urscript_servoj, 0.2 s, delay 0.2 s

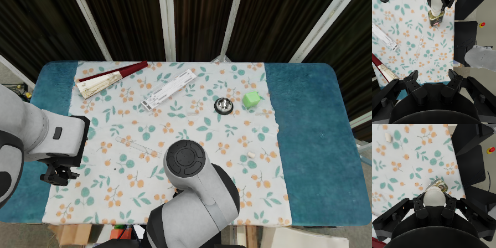R joints 30 -11 7 -158 1 147 99, 313 -21 139, 1 -1 -100, -95 31 -1, 50. L joints -1 -40 1 -153 -1 113 46, 336 245 312, 1 -2 -100, -100 1 -1, 85. Camera 230 -17 820, 37 0 -93, 4 -100 1
servoj([0.5214, -0.1986, 0.1285, -2.7558, 0.0208, 2.5572, 1.7230]) # right
rq_move(105) # right
servoj([-0.0126, -0.7023, 0.0114, -2.6670, -0.0167, 1.9747, 0.7954]) # left
rq_move(0) # left

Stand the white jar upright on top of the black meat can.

servoj([0.5292, -0.1927, 0.1262, -2.7585, 0.0470, 2.5645, 1.7156]) # right
rq_move(222) # right
